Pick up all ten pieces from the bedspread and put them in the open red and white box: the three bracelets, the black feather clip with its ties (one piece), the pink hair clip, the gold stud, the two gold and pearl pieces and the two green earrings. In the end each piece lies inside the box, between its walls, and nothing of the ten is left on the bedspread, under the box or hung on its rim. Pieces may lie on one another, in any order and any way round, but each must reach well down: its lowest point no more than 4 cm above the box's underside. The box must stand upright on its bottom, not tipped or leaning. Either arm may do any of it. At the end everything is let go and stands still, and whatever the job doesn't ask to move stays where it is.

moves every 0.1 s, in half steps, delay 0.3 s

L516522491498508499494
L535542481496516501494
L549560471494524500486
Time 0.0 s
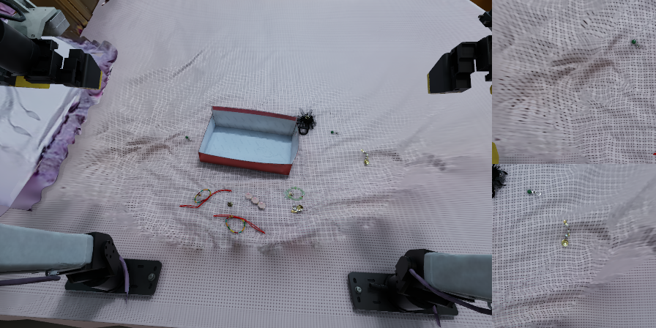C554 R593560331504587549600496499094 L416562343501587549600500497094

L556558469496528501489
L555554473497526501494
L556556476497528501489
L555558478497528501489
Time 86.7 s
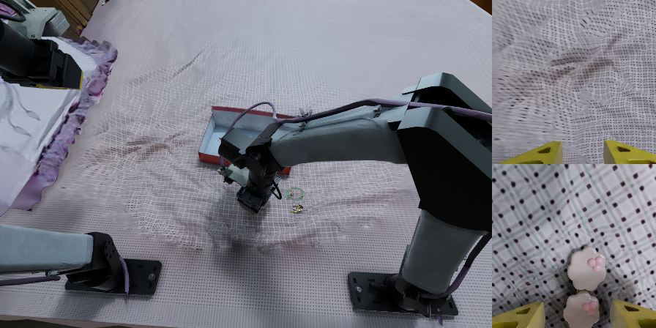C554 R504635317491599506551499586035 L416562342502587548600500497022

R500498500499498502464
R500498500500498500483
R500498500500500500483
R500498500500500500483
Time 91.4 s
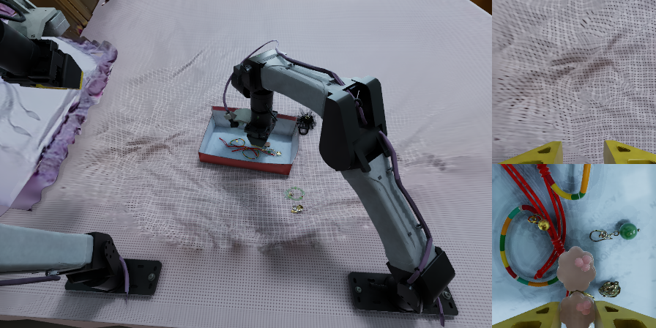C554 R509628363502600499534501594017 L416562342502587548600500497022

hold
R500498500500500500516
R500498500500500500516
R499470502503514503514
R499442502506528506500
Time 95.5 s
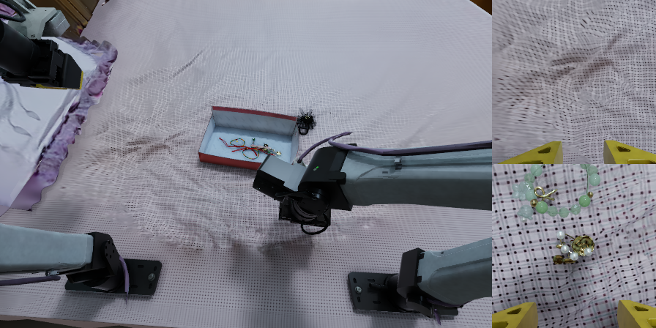C554 R529626304508596527599495488043 L416562342502587548600500497022

R504494506509504503500
R502494505508502503500
R501496504505502504500
R499498504
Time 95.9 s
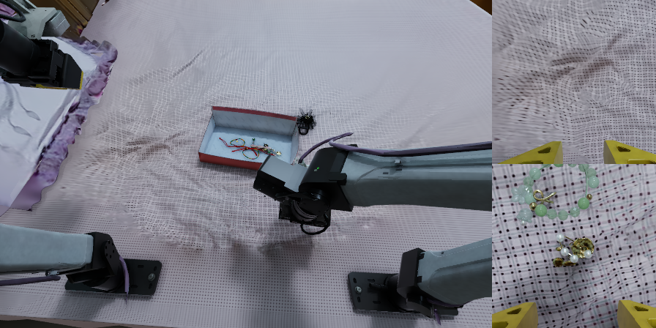C554 R530626305508595529599495487043 L416562342502587548600500497022

hold
hold
hold
R503514510
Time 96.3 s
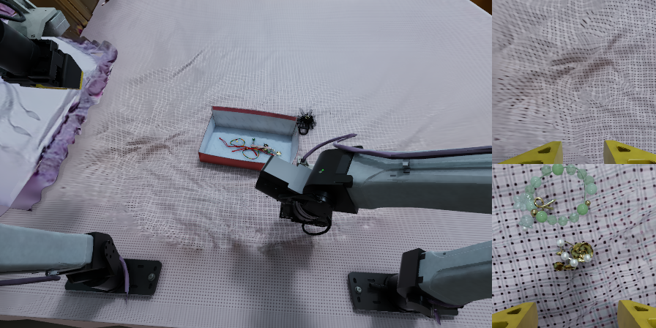C554 R530625305507595531599498485043 L416562342502587548600500497022

R503524520
R501524520
R499530519
R498532516
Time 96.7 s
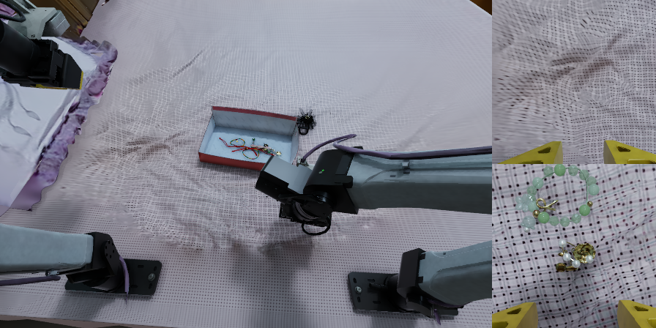C554 R530626306506595532599498485043 L416562342502587548600500497022

R502534513
R502530513
R498524510
R497524508
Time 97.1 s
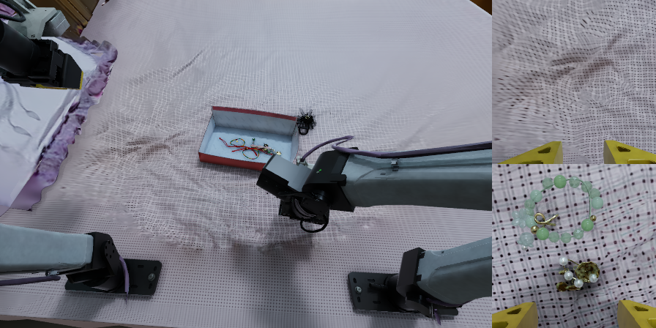C554 R530629308506594532599499484043 L416562342502587548600500497022

R500526506
R502528507
R502524505
R501518503
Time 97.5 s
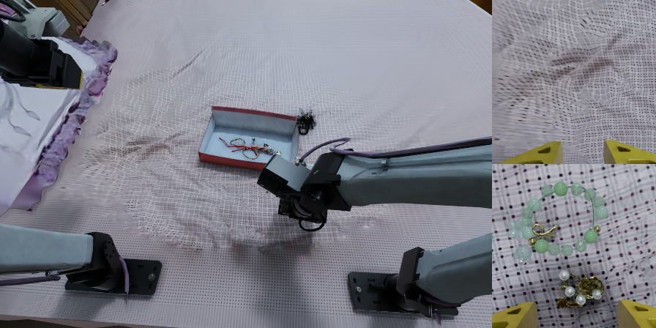C554 R530632310506594533599499485043 L416562342502587548600500497022

R500514500
R500512500
R503512499
R503512499495498496500
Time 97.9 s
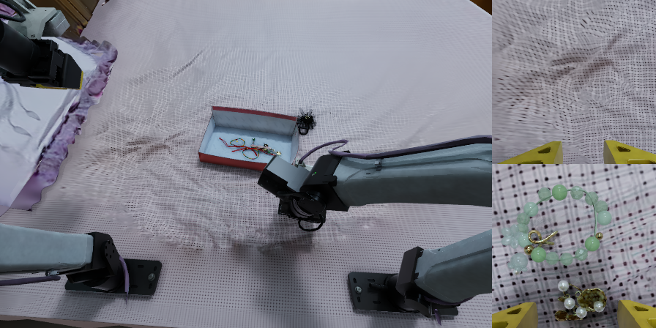C554 R530633311506594533599499485043 L416562342502587548600500497022

R501510496
R499506497
hold
hold
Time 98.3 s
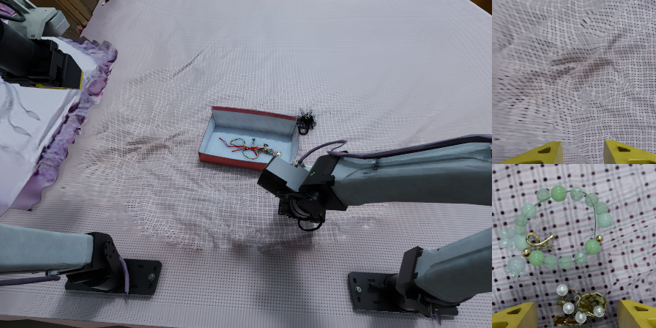C554 R530634311507594532599498485043 L416562342502587548600500497022

hold
R498498499499500502460
R498498499500500500460
R497498501500500500477
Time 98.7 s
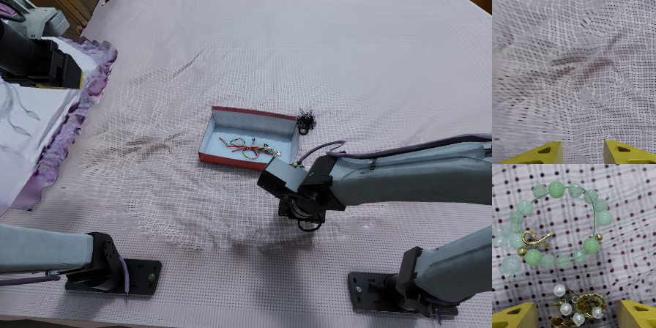C554 R531635311507595532599497486043 L416562342502587548600500497022

R499498502502500501477
R497498501502500501477
hold
R497474509497486501490
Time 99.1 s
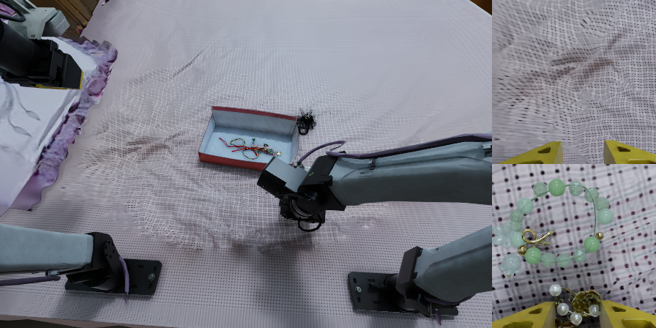C554 R530635311507595531599497486024 L416562342502587548600500497022

R494452517493474502490
R490428526489460502490
R486412531486452503490
R490412528483444500490
R494420523480442497490
R496426522479440494490
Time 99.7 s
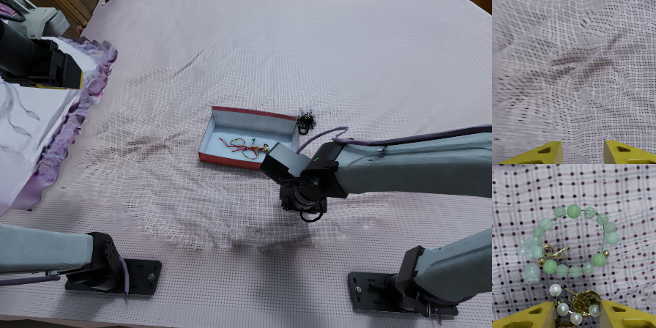C554 R530629315503596529600498496024 L416562342502587548600500497022

R496430524479438492490
R493440530477438492490
R495448532476438489490
R493456538476438489490
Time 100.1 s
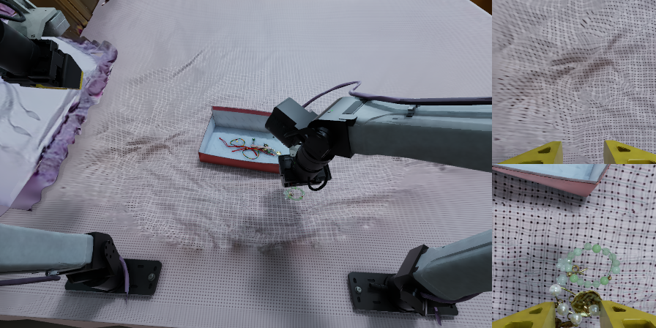C554 R528615323496597524598500520024 L416562342502587548600500497022

R491462542476438489490
R492476546477438487490
R490486550477440487490
R491504548477440487490
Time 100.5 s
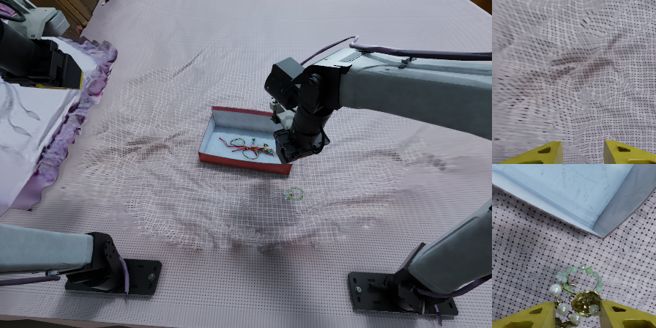C554 R526606333495599515589498545024 L416562342502587548600500497022

R493516549477440487490
R495534543480440486490
R496544541480442486490
R497556533480442484490
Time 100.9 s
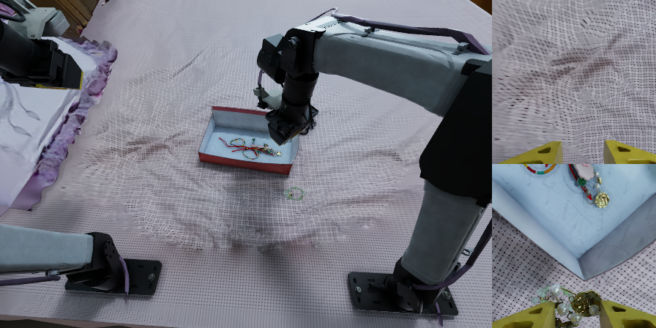C554 R523604346498600507574497567024 L416562342502587548600500497022

R497560531482444485490
R503544514487458489490
R507540509490462488490
R508536507491466488490
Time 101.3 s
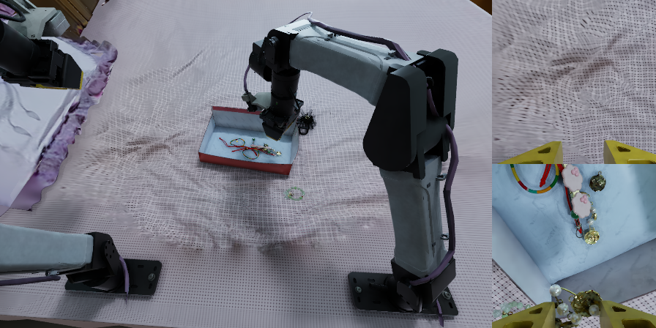C554 R520611355503600500553498585024 L416562342502587548600500497022

R504538512493468489490
R504538508491474490490
R506532502493478491490
R504524501494480494490
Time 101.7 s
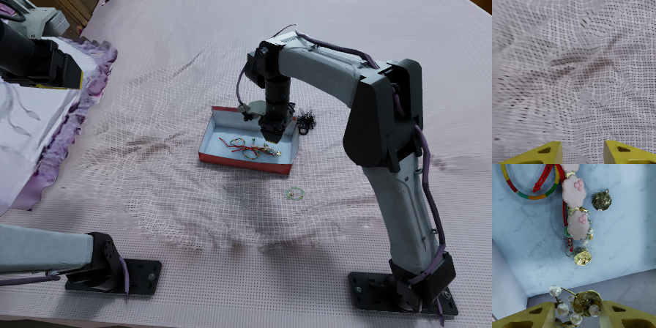C554 R520618359508600498537499593024 L416562342502587548600500497022

R504520499494482494490
R503524499494484494490
R501526498496486494490
R501526498496486494490
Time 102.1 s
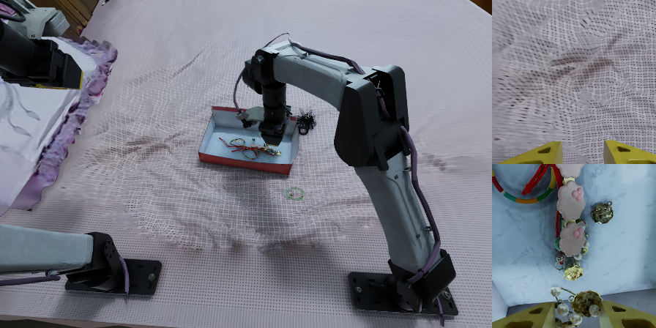C554 R520622360512599497527500596024 L416562342502587548600500497022

R498524499496486494490
R501524498495490496490
R501520496495494496490
R499510496
